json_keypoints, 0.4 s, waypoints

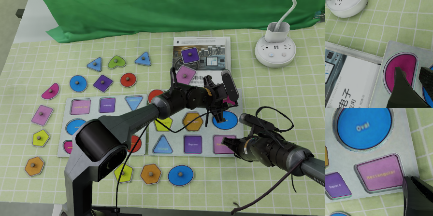R 225 -131 23, 23 15 -96, -30 -93 -22, 5. L 376 -91 65, 33 -55 -77, -94 -28 -20, 31. Camera 1 -5 837, 41 13 -90, 6 -99 -12
{"right": {"points": [197.1, -149.9, 137.9, 228.4, -119.8, 25.4, 221.0, -142.9, 19.8]}, "left": {"points": [336.6, -25.0, 158.0, 351.8, -97.7, 60.3, 399.5, -83.4, 70.3]}}

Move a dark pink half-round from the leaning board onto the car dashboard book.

{"right": {"points": [196.1, -150.7, 134.1, 226.3, -121.7, 21.0, 218.9, -144.2, 15.9]}, "left": {"points": [343.4, -25.2, 164.1, 359.2, -99.5, 67.7, 407.7, -84.3, 77.9]}}
